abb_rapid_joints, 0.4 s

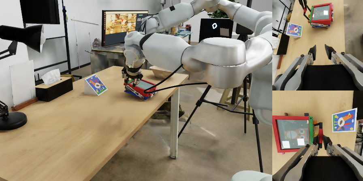R joints 52 77 -112 58 69 -14 -43, 715 -63 124, 33 26 -91, 94 -1 34, 15. L joints -16 -27 47 -92 -30 19 52, 583 189 141, 39 -55 -74, -92 -15 -37, 29. Camera 121 1120 484, 40 -86 -33, -91 -42 0
T_ROB_R: MoveAbsJ [52.1,77.3,-111.6,57.6,69.1,-13.7,-43.1], vmax, fine, tool0;
T_ROB_R: g_MoveTo 15.5;
T_ROB_L: MoveAbsJ [-16.4,-26.9,47.4,-92.1,-29.8,18.6,52.4], vmax, fine, tool0;
T_ROB_L: g_MoveTo 28.8;

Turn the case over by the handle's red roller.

T_ROB_R: MoveAbsJ [46.8,77.1,-107.9,53.8,64.6,-14.2,-43.6], vmax, fine, tool0;
T_ROB_R: g_MoveTo 0.0;
T_ROB_L: g_MoveTo 29.9;
